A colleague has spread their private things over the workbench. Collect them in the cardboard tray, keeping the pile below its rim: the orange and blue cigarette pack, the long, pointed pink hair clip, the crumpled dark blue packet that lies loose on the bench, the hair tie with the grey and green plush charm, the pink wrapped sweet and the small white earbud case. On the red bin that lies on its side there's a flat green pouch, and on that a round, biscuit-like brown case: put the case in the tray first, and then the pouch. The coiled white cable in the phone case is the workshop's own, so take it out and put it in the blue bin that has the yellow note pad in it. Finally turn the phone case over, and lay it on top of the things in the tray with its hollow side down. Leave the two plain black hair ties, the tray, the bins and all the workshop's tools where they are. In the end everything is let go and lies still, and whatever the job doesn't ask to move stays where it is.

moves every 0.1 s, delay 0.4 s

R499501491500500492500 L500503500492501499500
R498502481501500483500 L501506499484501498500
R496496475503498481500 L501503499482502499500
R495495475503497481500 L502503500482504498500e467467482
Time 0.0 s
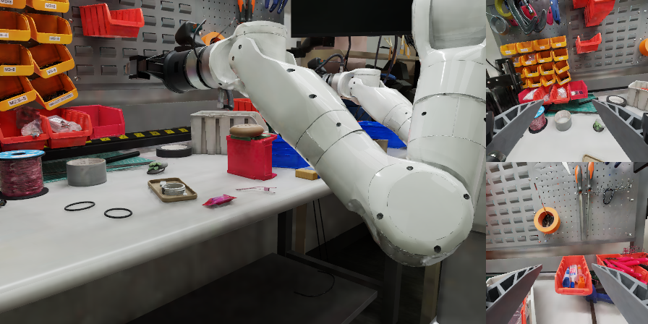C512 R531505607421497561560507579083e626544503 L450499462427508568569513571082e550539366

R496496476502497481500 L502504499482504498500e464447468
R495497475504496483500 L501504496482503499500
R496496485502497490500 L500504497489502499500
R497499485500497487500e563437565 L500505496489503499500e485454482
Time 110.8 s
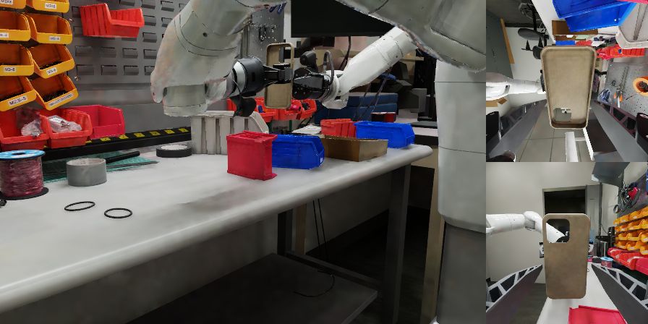C512 R519502493438491422422500563082e629461543 L520495494562491578422500562072e507461379

R500500500500500500487
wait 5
L501500500500500500514
L501500500500500500512
L500500500500500500509
hold
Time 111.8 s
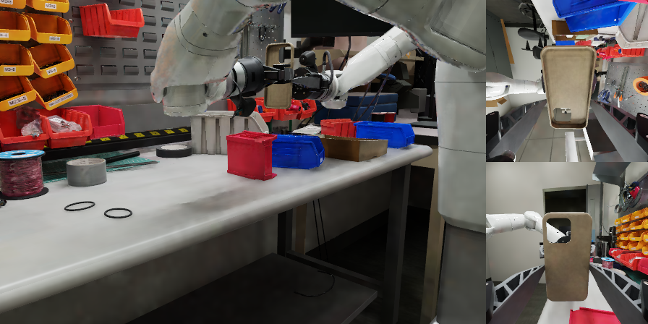C512 R519502492438491422422500562072e628461543 L520495494562491578422500562072e507461379

hold
hold
hold
hold
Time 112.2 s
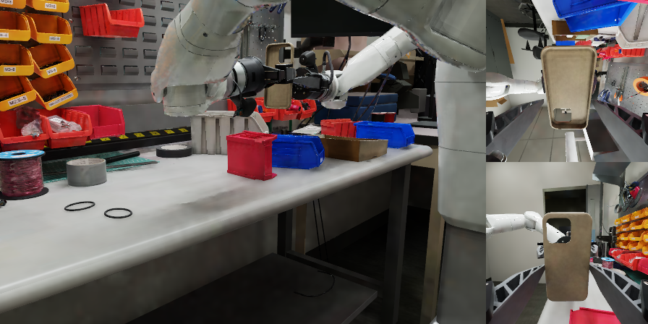C512 R519502492438491422422500562072e629461543 L520495494562491578422500562082e507461379

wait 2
R509501511
R518503523501500499490
R520509531507501494490
R519513530511501490490
R512506520508501494490
R513507520509501493490
R518513524512500489490
R512506519509500494490
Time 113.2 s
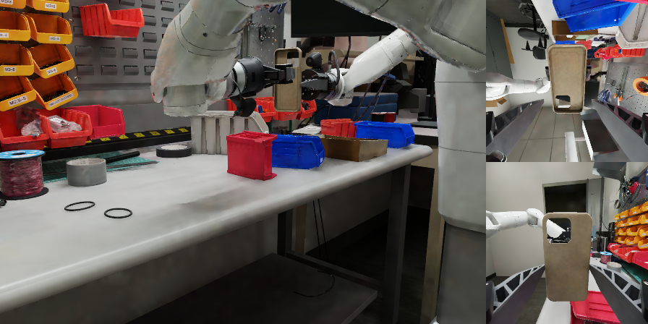C512 R526505500438499421421501562072e634460543 L520495494562491578422500562082e507461379

R512507520509501493490
R518513524512501489490
R511506519508501494490
R511506519508501494490
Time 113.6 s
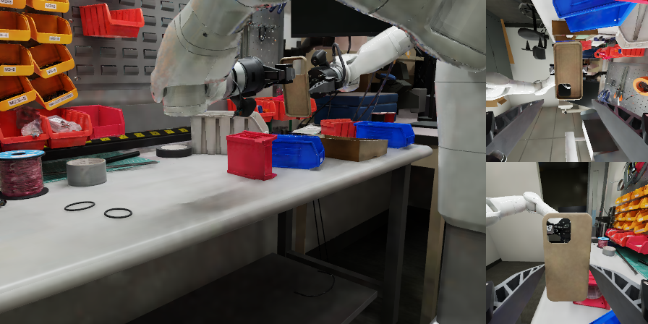C512 R532509508439517422422502562072e640454541 L520495494562491578422500562082e507461379

R518513524512500489490
R512507519509500493490
R511506519509501493490
R518513524512501489490
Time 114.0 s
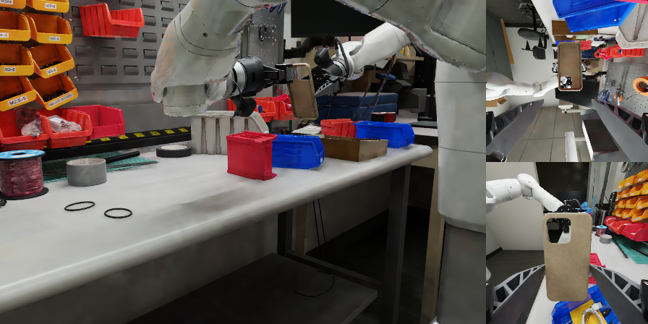C512 R537512515441531426422502563072e643450539 L520495494562491578422500562082e507461379

R512506519509501493490
R512507519508501493490
R518513524512501489490
R512507518509501493490
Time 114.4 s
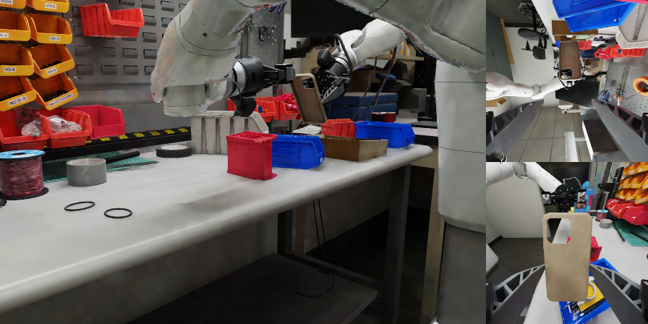C512 R544518524447551432423504563072e643445537 L520495494562491578422500562082e507461379

R512506518509501493490e500493495
R518513525512501490490
R512507518508501494490
R513507519508501493490
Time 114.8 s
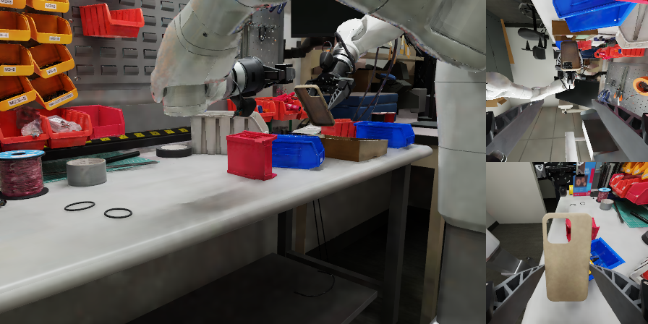C512 R550522532454566441424505565072e643440534 L520495494562491578422500562082e507461379

R518512526512501489490
R512507518509501493490
R512507518509501493490
R519512524512501490490
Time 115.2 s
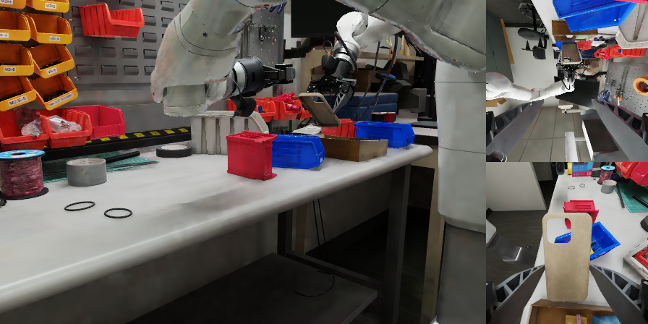C512 R555525538460576449425504566072e643438532 L520495494562491578422500562082e507461379

R513508518509501493490
R514508517509501493490
R519512524512501490490
R513507517508501492490
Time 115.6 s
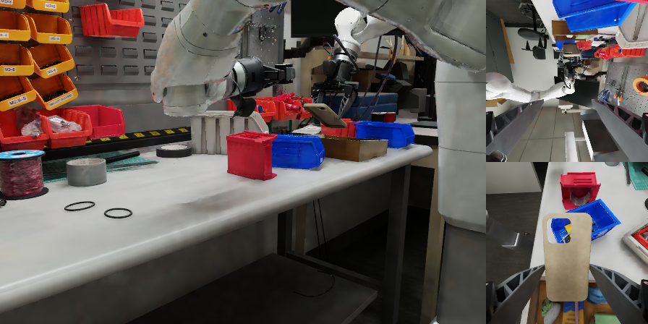C512 R561529548471588463426504567072e639434529 L520495494562491578422500562082e507461379

R514508517509501492490
R519512525512502490490
R514508516508501493490
R514509517508501493490
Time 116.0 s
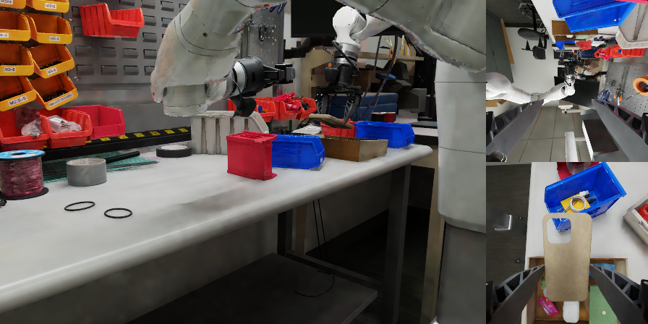C512 R567533556481595476427503568072e636430526 L520495494562491578422500562082e507461379

R519512524512501490490
R516510517508501493490
R512516511503500497490
R513526515502500498490
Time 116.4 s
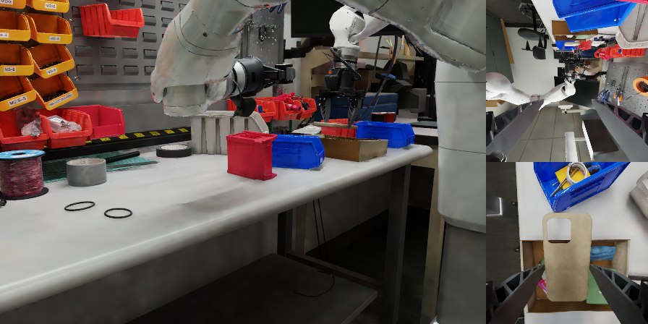C512 R573537563491599490429501570072e632428524 L520495494562491578422500562082e507461379

R511520509
R505513503
R500511502
R501508501500500500514
